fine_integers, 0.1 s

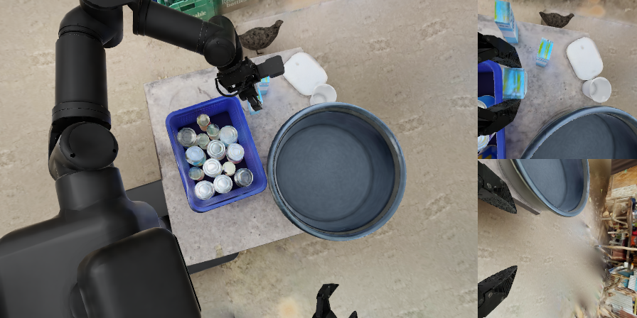R 482 -348 205, 78 19 -59, 25 -97 1, 94. L 409 382 197, 32 -2 -95, -5 -100 0, 57. Camera 239 81 1113, 4 11 -99, 95 -30 1
48203,-34765,20476,-26951,-3454,-13605,9449,40939,38153,19668,30905,-705,5101,5657

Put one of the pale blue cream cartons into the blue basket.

48203,-34765,20476,-26951,-3454,-13605,9460,41010,38081,23150,30423,-3109,5318,1520
